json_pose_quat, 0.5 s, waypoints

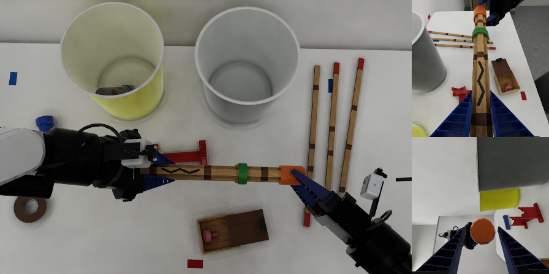R 312 -178 220, 72 70 1, 0 2 -100, 57. L 316 51 221, -1 -82 -57, -100 1 1, 28. Camera 183 -17 1034, 24 0 -97, 1 -100 0
{"right": {"position": [0.312, -0.178, 0.220], "rotation": [0.656, -0.647, 0.279, -0.273], "gripper": 0.057}, "left": {"position": [0.316, 0.051, 0.221], "rotation": [0.331, 0.625, -0.630, 0.322], "gripper": 0.028}}

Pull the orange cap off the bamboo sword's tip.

{"right": {"position": [0.313, -0.178, 0.219], "rotation": [0.657, -0.643, 0.282, -0.274], "gripper": 0.023}, "left": {"rotation": [0.330, 0.626, -0.629, 0.322], "gripper": 0.012}}
